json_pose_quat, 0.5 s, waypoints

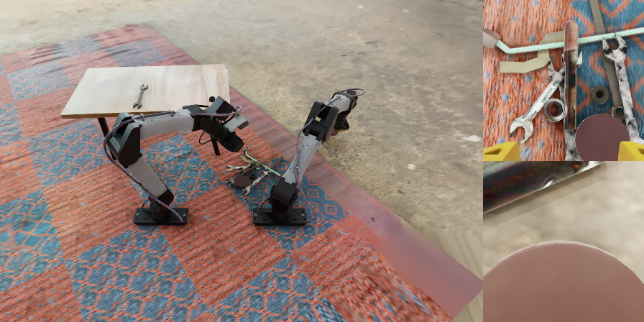R 490 -501 40, 39 7 -92, 21 -98 2, 77. L 213 -55 194, 39 -49 -78, -79 -62 -1, 44. Camera -741 -84 990, 73 0 -68, 0 -100 0
{"right": {"position": [0.490, -0.501, 0.040], "rotation": [0.014, -0.973, -0.107, -0.203], "gripper": 0.077}, "left": {"position": [0.213, -0.055, 0.194], "rotation": [0.140, 0.847, -0.414, 0.302], "gripper": 0.044}}

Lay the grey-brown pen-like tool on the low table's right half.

{"right": {"position": [0.489, -0.493, 0.012], "rotation": [0.024, -0.975, -0.112, -0.192], "gripper": 0.074}, "left": {"position": [0.214, -0.056, 0.180], "rotation": [0.136, 0.855, -0.411, 0.286]}}
